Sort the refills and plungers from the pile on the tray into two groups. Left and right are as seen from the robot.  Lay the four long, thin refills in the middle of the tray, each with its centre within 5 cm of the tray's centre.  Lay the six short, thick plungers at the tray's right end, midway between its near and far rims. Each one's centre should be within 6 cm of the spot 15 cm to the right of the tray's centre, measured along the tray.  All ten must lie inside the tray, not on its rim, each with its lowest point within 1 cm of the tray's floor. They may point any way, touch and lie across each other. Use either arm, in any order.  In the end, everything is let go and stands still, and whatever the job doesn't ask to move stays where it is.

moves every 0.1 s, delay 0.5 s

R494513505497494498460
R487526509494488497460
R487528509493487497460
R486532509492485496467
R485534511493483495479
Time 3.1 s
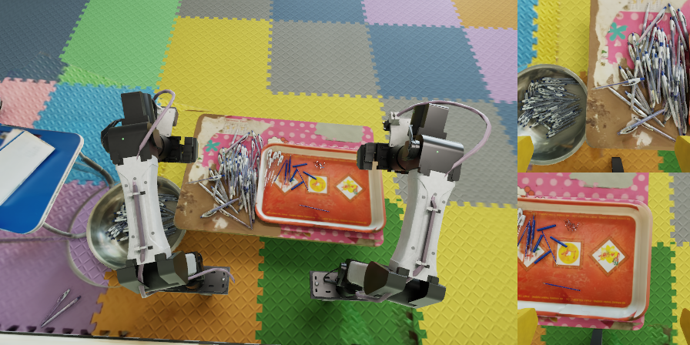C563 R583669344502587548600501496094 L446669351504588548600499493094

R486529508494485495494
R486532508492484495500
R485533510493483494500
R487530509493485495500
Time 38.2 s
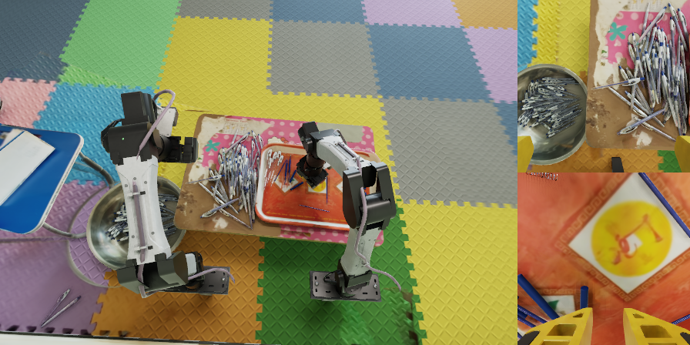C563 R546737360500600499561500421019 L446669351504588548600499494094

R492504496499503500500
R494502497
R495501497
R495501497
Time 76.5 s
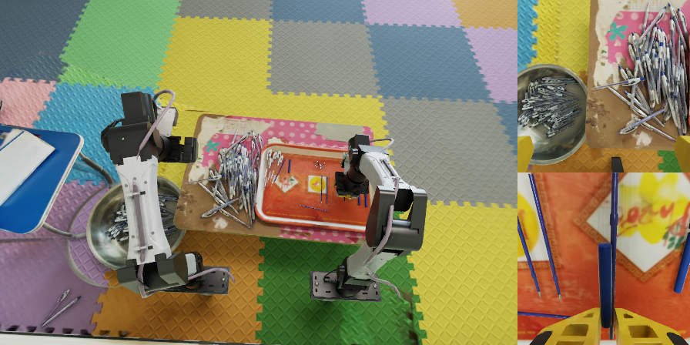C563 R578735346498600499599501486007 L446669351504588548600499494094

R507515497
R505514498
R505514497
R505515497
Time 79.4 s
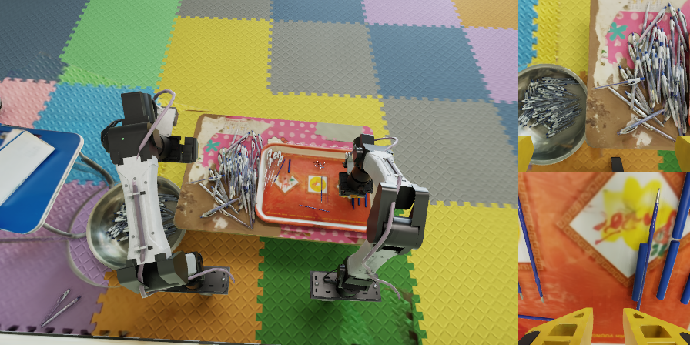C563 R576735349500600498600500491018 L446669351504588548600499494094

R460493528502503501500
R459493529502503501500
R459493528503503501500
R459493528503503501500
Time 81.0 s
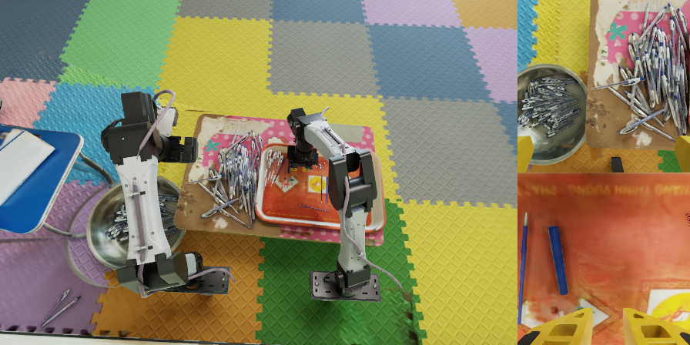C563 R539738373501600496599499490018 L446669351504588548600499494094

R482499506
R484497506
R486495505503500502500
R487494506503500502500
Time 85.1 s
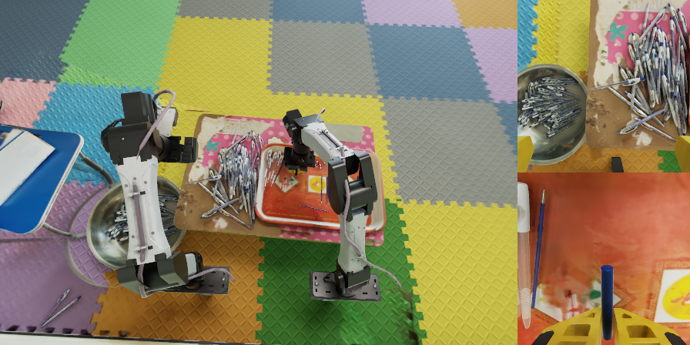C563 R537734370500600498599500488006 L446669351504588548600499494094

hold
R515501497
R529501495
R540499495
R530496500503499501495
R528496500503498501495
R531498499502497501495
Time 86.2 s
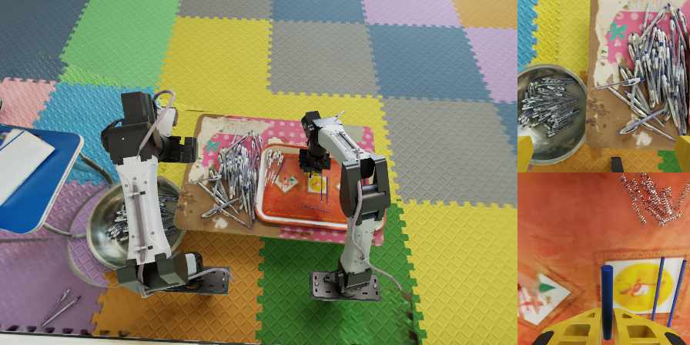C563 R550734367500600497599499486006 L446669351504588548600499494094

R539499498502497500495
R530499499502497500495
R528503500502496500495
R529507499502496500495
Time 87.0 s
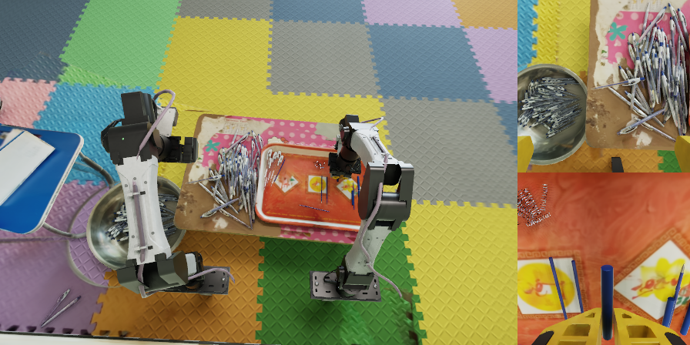C563 R574734364499600497599500486006 L446669351504588548600499494094

R506514502
R506516500
R506515500
R505516500
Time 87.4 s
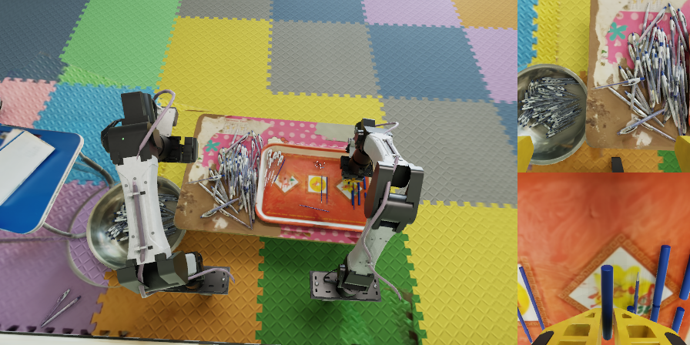C563 R584736362499600498599501486006 L446669351504588548600499494094

R505516500
R504518499
R504519498
R503519498497499500495
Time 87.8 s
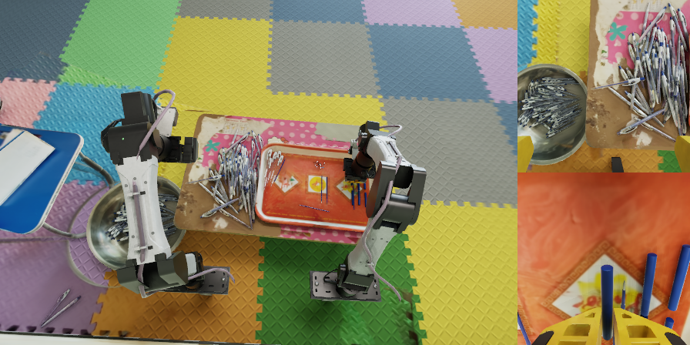C563 R586739362499600500599501488006 L446669351504588548600499494094

R502517498497499500495
R501515499497499500495
R501513499497500501495
R500513499497500501495
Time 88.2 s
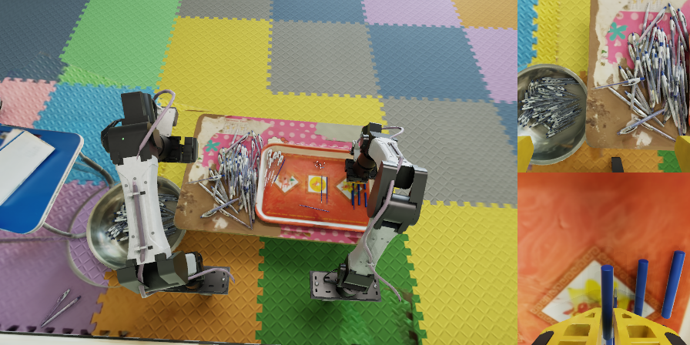C563 R587740363500600502599500488006 L446669351504588548600499494094

R500513499497500501495
R500513499497500500495
R500510500
R500505500
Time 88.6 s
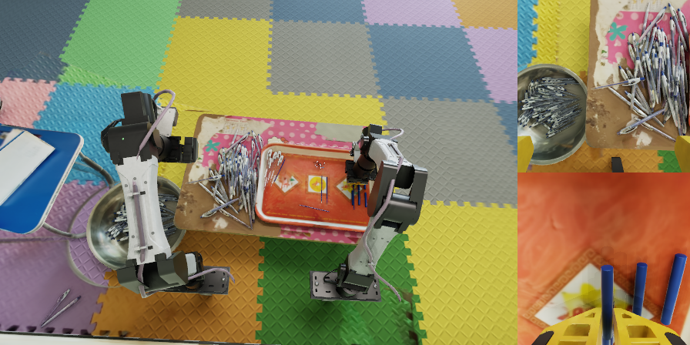C563 R588741362500600502599500489006 L446669351504588548600499494094

R500504500
R500504500
R499504500
R499503500499500500514
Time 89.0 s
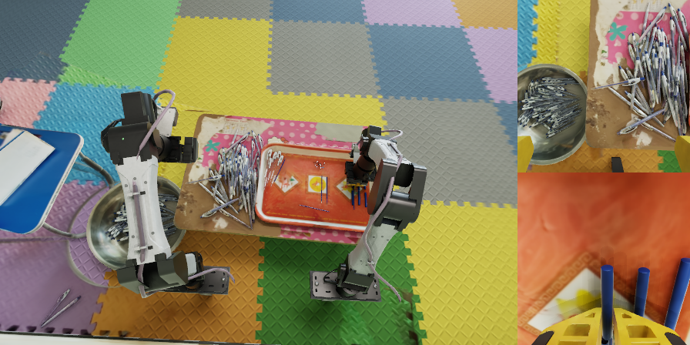C563 R588744362499600500599501489006 L446669351504588548600499494094

R499503500499500500506
R496480502499501500500
R492456503500502500500
R480458514503504500500
R469468527508506499500
R460476526507506499500
R458481523505508499500
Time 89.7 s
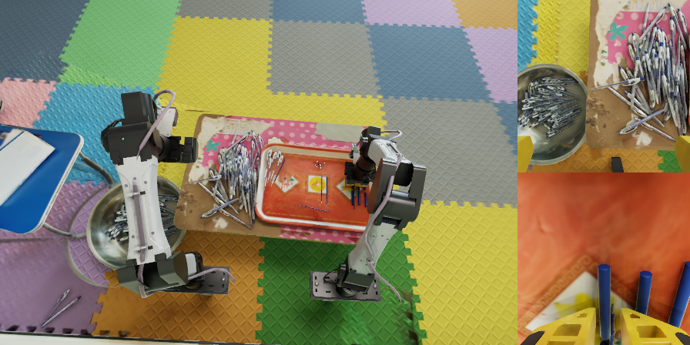C563 R588744361499600497599500489012 L446669351504588548600499494094

R458485522504509500500
R459490520503510500500
R458490520502510500500
R457489521503510500500
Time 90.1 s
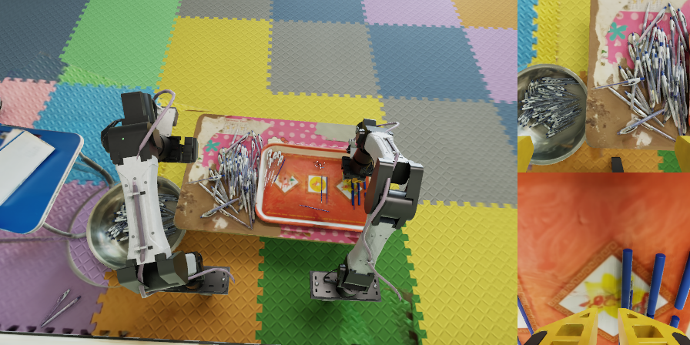C563 R580737364499600496599500487012 L446669351504588548600499494094

R458488521503509500500
R458488520503510500500
R457488520503510501500
R458489520503510501500
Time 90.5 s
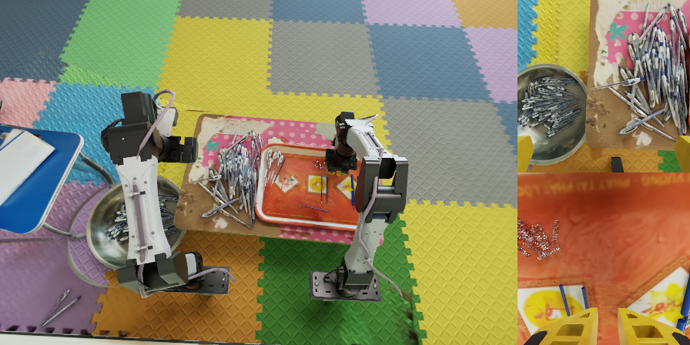C563 R568737370500600496598499481012 L446669351504588548600499494094

R457489519503509501500
R457489519503509501500
R458489518503508501500
R469488513503507501500
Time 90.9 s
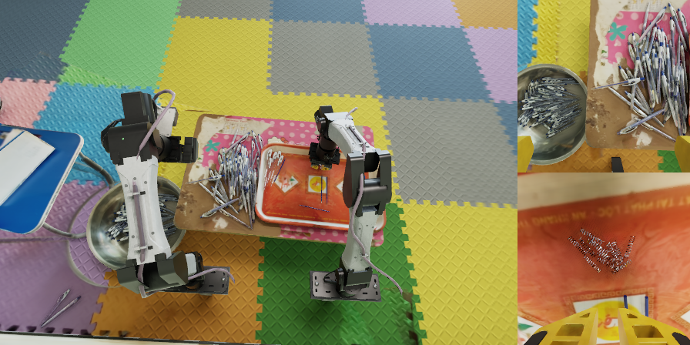C563 R555737376500600497597499475012 L446669351504588548600499494094

R475493508503506501500
R478496506503506501500
R478498505503505501500
R478498504502504501500
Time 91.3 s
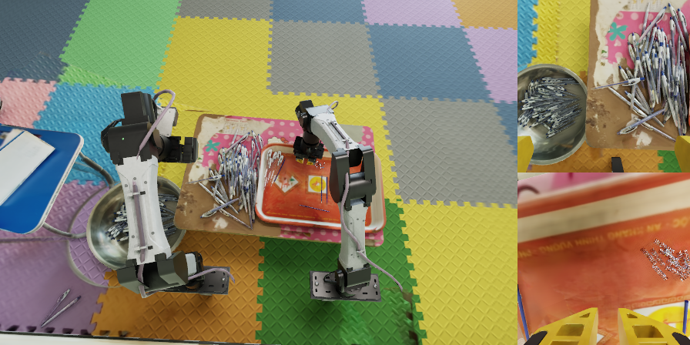C563 R542737382501600497595498469012 L446669351504588548600499494094

R480496505503503501500
R483494506503503501500
R484493506504503501500
R484493506504502502500
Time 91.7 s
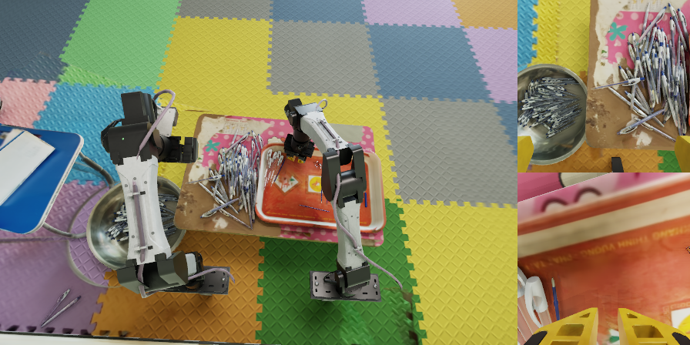C563 R536739383501600496593498464012 L446669351504588548600499494094

R484493505503502502500
R485493505503502501500
R487492504503501501500
R489490503503501501500
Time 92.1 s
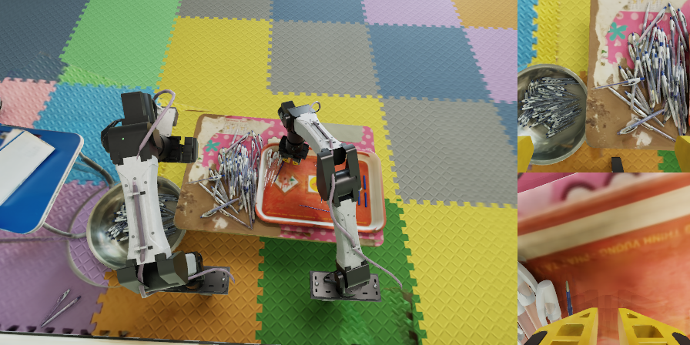C563 R533741383501600495592497462012 L446669351504588548600499494094

R491489504503500501500
R491488504503500501500
R492488504503500501500
R492489504503500501500
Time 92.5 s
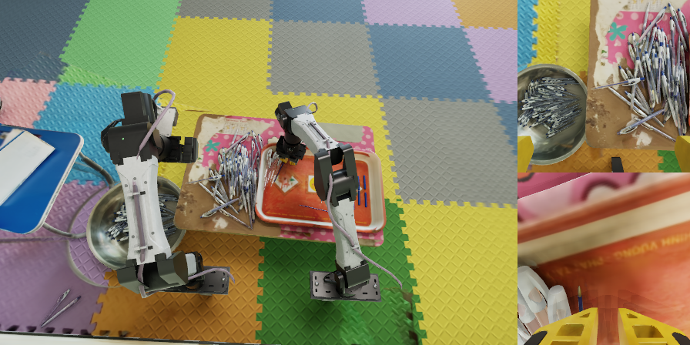C563 R531743384501600496592497460012 L446669351504588548600499494094

R493491502
R496493501
R498494501
R500494502
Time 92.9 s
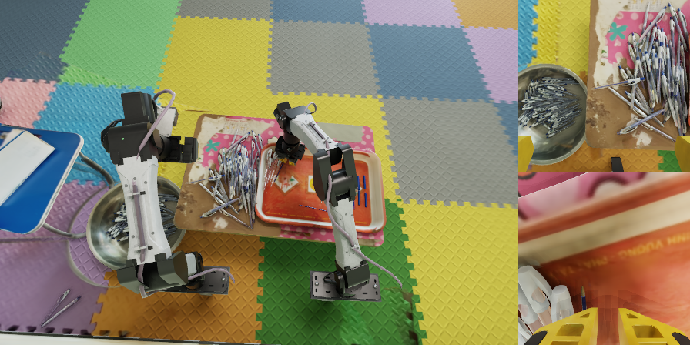C563 R530742384501600497592498460012 L446669351504588548600499494094

R500495501
R501496500
R500496500
R500497500
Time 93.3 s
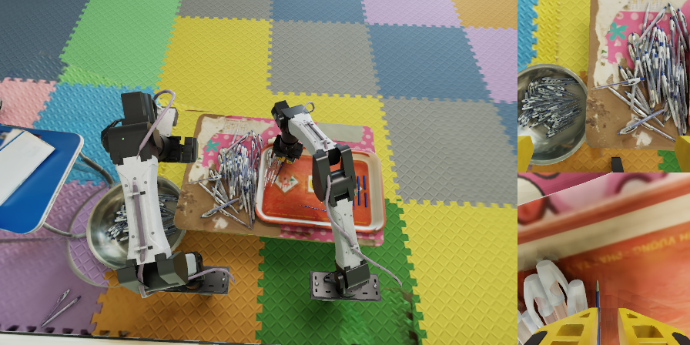C563 R529741385500600498592499460012 L446669351504588548600499494094

R500497500
R500497501
R500497501
R500497501
R500497501
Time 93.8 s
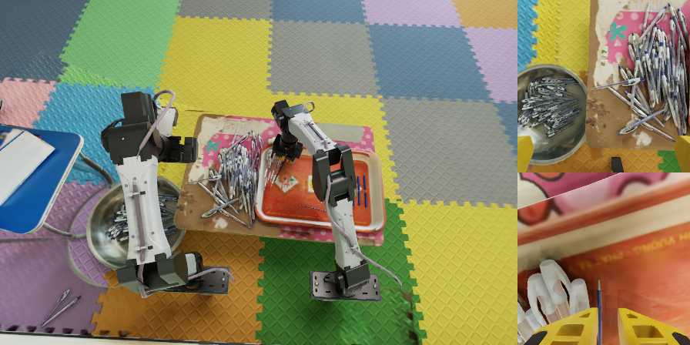C563 R529741385500600498592499460012 L446669351504588548600499494094

R500497501
R500497500
R500497501
R500497500
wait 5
R502489496
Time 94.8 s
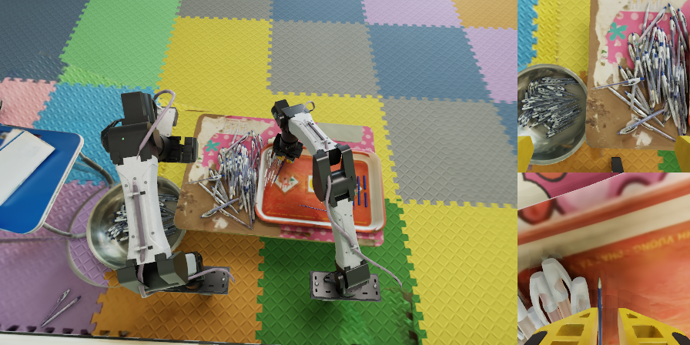C563 R528740385500600499592500460012 L446669351504588548600499494094

R503478493
R502484497
R499496503
R499508504
R500513502
R499516503
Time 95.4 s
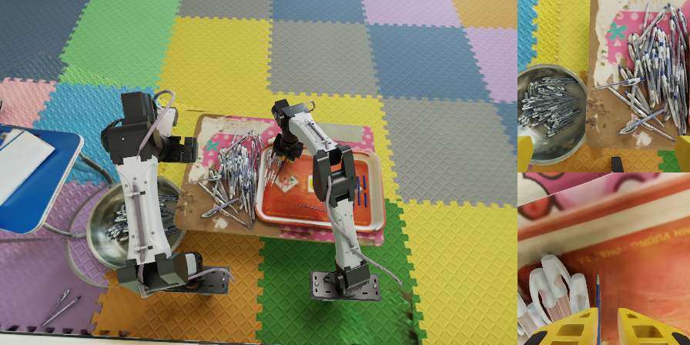C563 R529738383500600497592499460012 L446669351504588548600499494094

R500519502
R500521501
R501522499497500499500
R501522498496500499500
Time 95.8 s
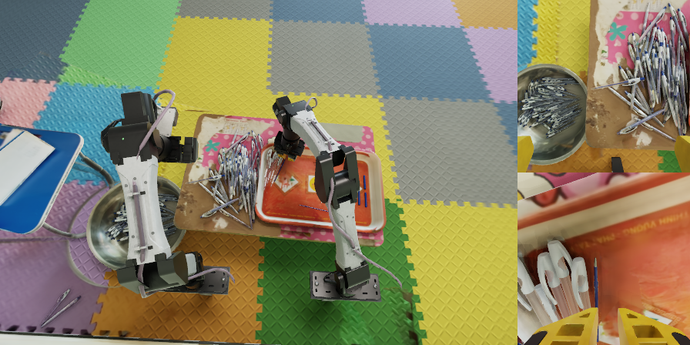C563 R529734384499600500592500460012 L446669351504588548600499494094

R502522496495500498500
R502522495495500498500
R502522495495500498500
R502522495495500498500
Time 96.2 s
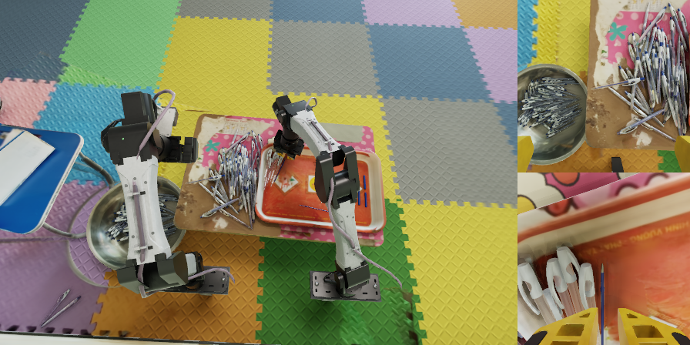C563 R528734386498600503592503460012 L446669351504588548600499494094

R502521495495500498500
R502518495495500498500
R502510497
R501502499
hold
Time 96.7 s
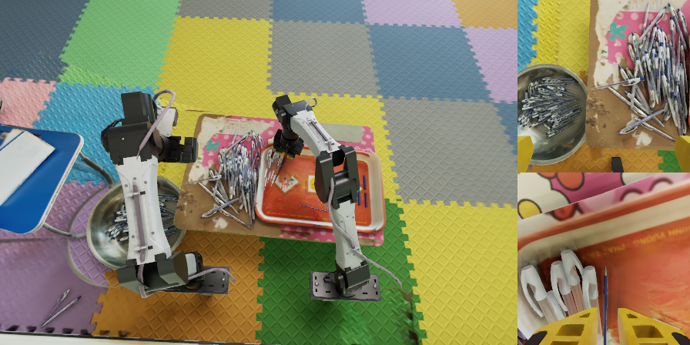C563 R528735386498600503592502460012 L446669351504588548600499494094

hold
R502487497
R503476494
R501481498
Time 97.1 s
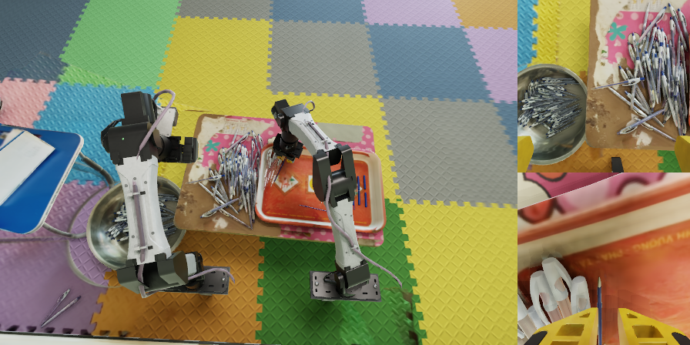C563 R528740385500600499592499460012 L446669351504588548600499494094

R498485505505500502500
R497488508506500503500
R498491507505500502500
R498492505503500502500
R498494506503500502500
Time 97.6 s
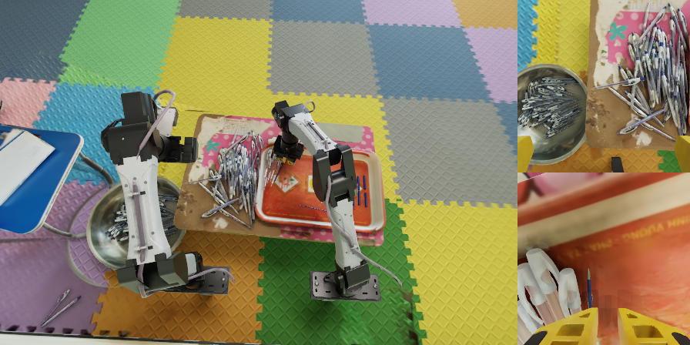C563 R530740382502600494592496460012 L446669351504588548600499494094

R498497506503500502500
R498497506503500501500
R499497503
R499497502
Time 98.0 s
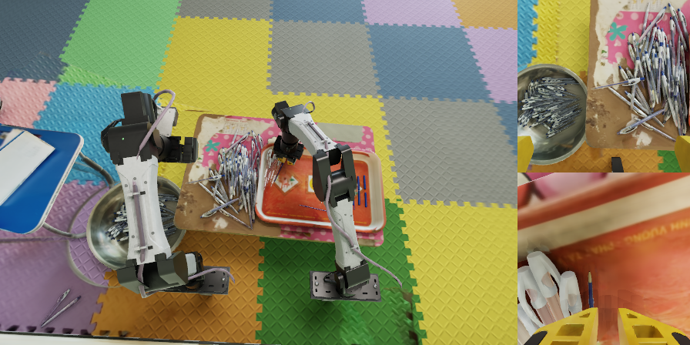C563 R529741383501600496592497460012 L446669351504588548600499494094

R500497502
R500496502
R500497502
R500497502
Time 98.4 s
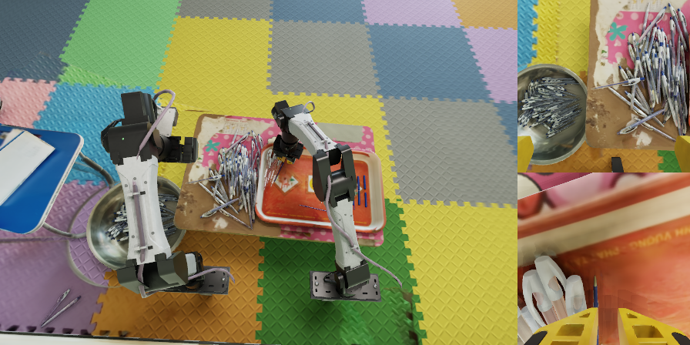C563 R529741384500600497592499460012 L446669351504588548600499494094

R500497502
R500497501
R500497501
R500497501
R500497501
R500497501
R500497501
R500497501
R500497501
R500497501
R500497501
R500497501
R500497501
R500497501
R500497501
R500497501
R500497501
R500497501
R500497501
R500498501
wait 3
R500503502
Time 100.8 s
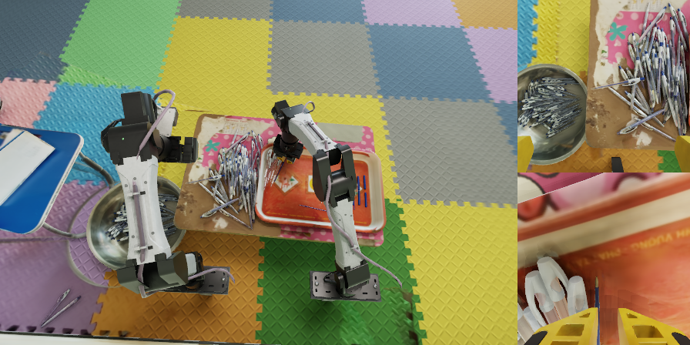C563 R529740384500600498592499460012 L446669351504588548600499494094

R499505503501500501500
R499508504
R499511503
R500514500
R500517499
R500521498497500499500
R501524496495500499500
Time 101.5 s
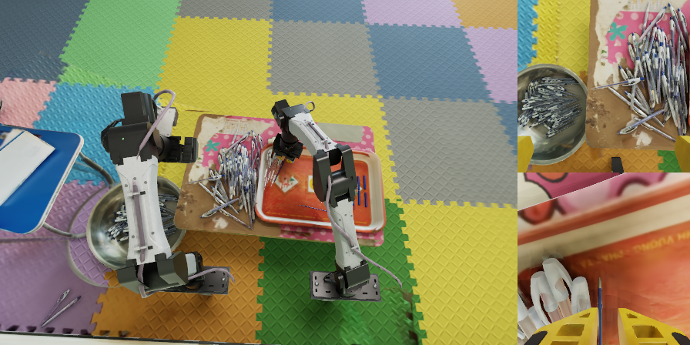C563 R528740386499600500592501460012 L446669351504588548600499494094

R502528494494500498500
R502532493493500498500
R502534492492500498500
R503537491492500497500
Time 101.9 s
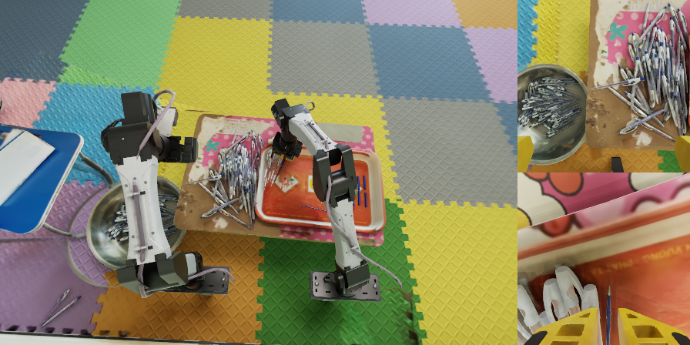C563 R528740387498600503592503460012 L446669351504588548600499494094

R503534492492500498494
R503530492493500498494
R502528492493500498500
R502527492494500498500
R502527492494500498500
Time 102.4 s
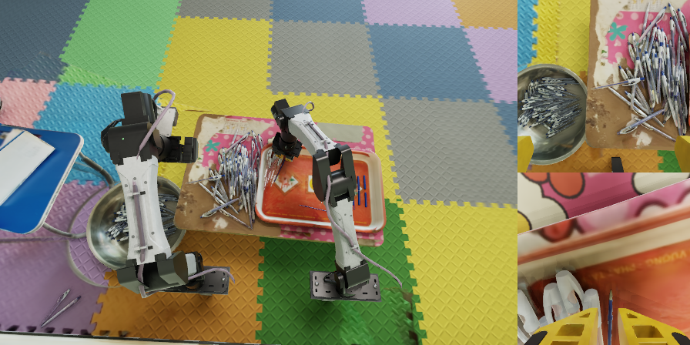C563 R528742387499600502592502460012 L446669351504588548600499494094

R503527492494500498500
R503524492494500498496
R502522492494500498500
R501521492494500499500
